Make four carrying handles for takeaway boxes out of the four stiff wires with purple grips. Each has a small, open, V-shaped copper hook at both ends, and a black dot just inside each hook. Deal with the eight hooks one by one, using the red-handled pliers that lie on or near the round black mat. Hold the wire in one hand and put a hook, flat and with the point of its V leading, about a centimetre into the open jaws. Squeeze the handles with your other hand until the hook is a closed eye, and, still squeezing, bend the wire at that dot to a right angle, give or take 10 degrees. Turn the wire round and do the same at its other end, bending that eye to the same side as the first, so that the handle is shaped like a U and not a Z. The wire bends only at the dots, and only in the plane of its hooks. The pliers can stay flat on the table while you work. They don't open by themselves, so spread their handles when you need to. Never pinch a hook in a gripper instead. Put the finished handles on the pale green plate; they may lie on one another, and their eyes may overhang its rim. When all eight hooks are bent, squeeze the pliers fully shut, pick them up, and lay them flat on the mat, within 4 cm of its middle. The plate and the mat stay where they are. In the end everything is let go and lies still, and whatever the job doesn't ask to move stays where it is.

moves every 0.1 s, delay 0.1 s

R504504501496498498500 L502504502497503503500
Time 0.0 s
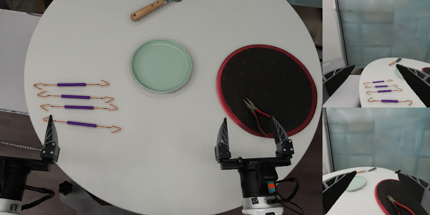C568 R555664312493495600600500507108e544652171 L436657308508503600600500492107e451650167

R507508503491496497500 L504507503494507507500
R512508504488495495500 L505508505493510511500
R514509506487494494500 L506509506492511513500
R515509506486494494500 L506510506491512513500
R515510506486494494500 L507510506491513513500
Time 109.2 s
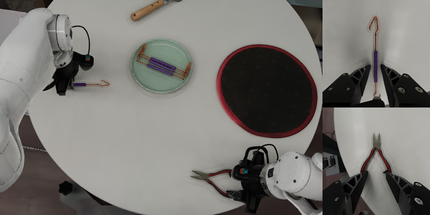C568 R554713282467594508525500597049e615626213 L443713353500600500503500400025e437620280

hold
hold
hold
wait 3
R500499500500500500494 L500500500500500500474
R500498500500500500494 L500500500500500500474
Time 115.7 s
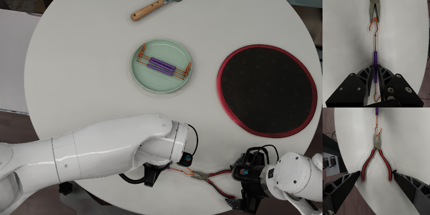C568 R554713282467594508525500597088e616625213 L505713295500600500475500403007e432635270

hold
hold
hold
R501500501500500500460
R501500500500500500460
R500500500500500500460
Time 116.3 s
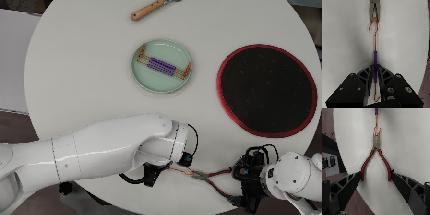C568 R554713282467594509525500597068e615626213 L505713295500600500475500403007e432635270

R499500499500500500460
R499500499500500500460
R499499500500500500460
R500499500 L502500504500508500494
R500500500 L504500509500516500494
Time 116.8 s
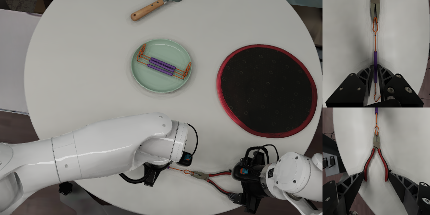C568 R554713282468594509526500597062e615626213 L505713296500600500473500404007e432634271

L505500511500519501494
L506500511500519501494
L507500510500519500494
L508500510500519500494e510484511
L508500509500519500494e512482512
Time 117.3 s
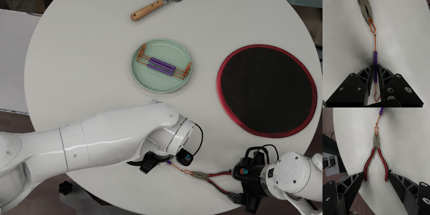C568 R554713282467594509525500597062e615626213 L507713301500600500442500418007e436631274

L509499509500519501494
L510499508500519500494
L511499508501519500494
L512500507501518500494
L512500507500518500494
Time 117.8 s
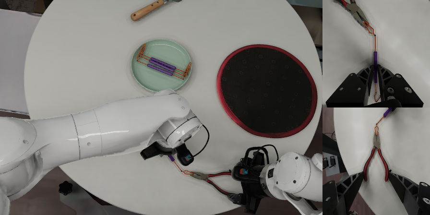C568 R554713282467594508525500597062e615626213 L512713306500600500417500444007e442625278

L513500506500519500494e516487506
L513499505501519500494e517487506
L513499504501519500494
L514500503500519500494
L514500502500519500494
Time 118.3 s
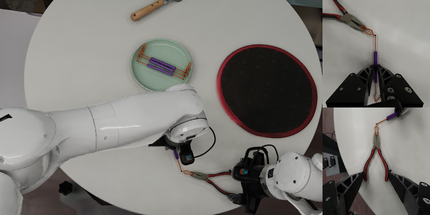C568 R554713282467594508525500597062e615626213 L518713309500600500403500475007e449621281

L514500502500519500494
L509500501500511500494
L508500500501509500494
L509500500501512500494
L509499499500512500494
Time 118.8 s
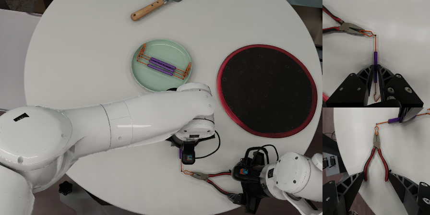C568 R554713282467594508525500597062e615626213 L523713309500600500400500501007e455619281

L509499499500511500494
L508500499500511500494
L509500499500511500494
L507500499500509500494
L504500499500504499494
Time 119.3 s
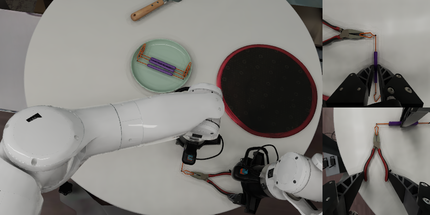C568 R554713282467594508525500597062e615626213 L527713309499600500402499521007e459618281

hold
hold
hold
hold
R500500500500500500514 L501499501
R500499500500500500511 L501499502
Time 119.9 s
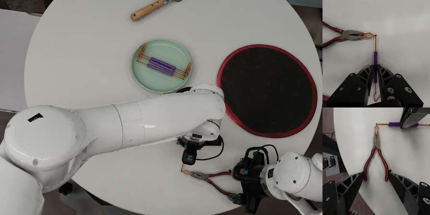C568 R554713282467594508525500597063e616625213 L527713309500600500403500523007e459618281

R500496500500500500509 L499497503
R499494498 L496495504
R499491497 L495490504
R499489496 L493487504
R499493497 L495491504
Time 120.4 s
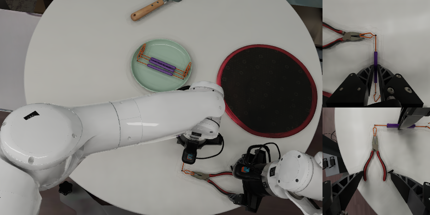C568 R554710283467594510526499597072e616624213 L527710309501600499403501524007e458617281

R499498497 L496497504
R499501497 L497500503
R500501497 L497500503
R500501497 L498500502
R499501497 L499500502
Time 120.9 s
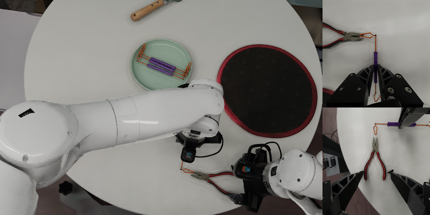C568 R554709283467594509526499597072e617623213 L526709309501600499403501524007e457616282

R499500498
hold
hold
hold
R500500499500500500460 L493500496501509500494
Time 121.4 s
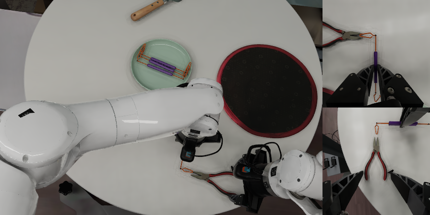C568 R554709282467594509526500597072e617623213 L526709310500600499403500523007e457616282

R500500500500500500460 L486500492500517500494
R500500500500500500464 L482501490500519501494
R500500501500500500483 L482500492500519501494
R501500500500500500494 L483500490499519500494
L483501492500518500494
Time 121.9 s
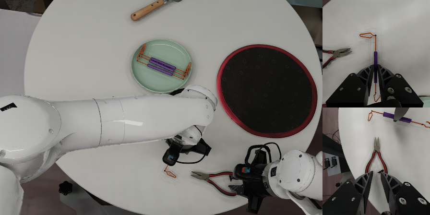C568 R554709282467594508525500597024e617623213 L520709306500600500414500552007e450613283

L484501491500519500494
L484501491499519500494
L485500492499519500494
L485500492500519500494e491485503
L487501492500519500494e494481503
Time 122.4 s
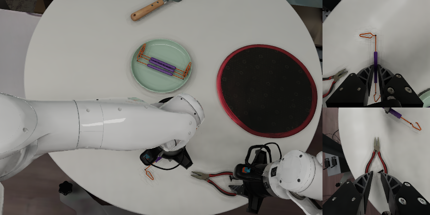C568 R554709282467594509525500597024e617623213 L512709302501600500438500579007e442611283

L485501494500519501494
L486503492500519501494
L487504492500519501494
R500501500 L489505492499519501494e504479503
L489505494499519501494e510473504
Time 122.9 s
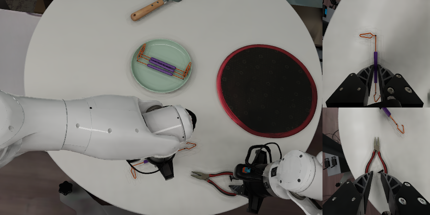C568 R554709282467594509525500597024e617623213 L507710299501600500470500595007e439605284

R500502500 L489506496500520501494
R500502500 L491506495500519501494
L494504496500511501494e514481501
R500503501 L496503496500511501494e518479501
R501506501 L494503496500516501494
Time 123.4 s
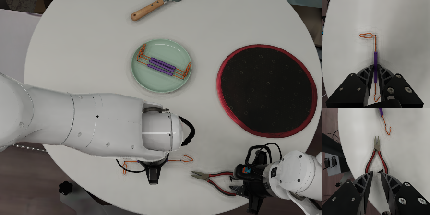C568 R554710282467594508525500597024e617623213 L503712297501600500499500600007e444595285

R500505500 L495503496500512501494
R500505500 L496501497500511501494
R500507500 L498501496499514500494e512488499
R500507500 L497501497499512501494e511489499
R500503500 L496501499500506501494
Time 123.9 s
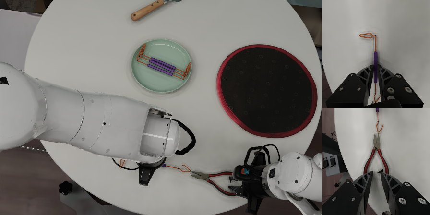C568 R555713282467594508525500597024e616625213 L502713296501600500523500597007e449589285

L499500499
L499500498
hold
hold
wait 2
R500500500500501500529
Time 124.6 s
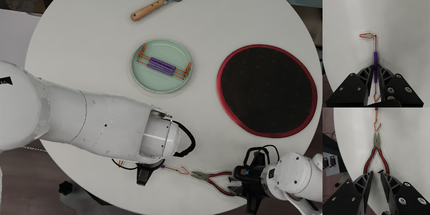C568 R555713282467594508525500597024e616625213 L502713296500600500526500597007e450588285

R500500500500501500529
R499500499500500500517
hold
hold
hold
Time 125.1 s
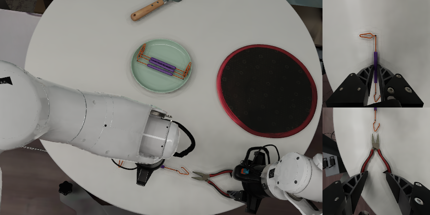C568 R555713282467594509526500597049e616625213 L501713296500600500526500597007e450588285

R500499499500500500494
R500498500500500500494
R500491500
R500484500
R500488501
R500496501
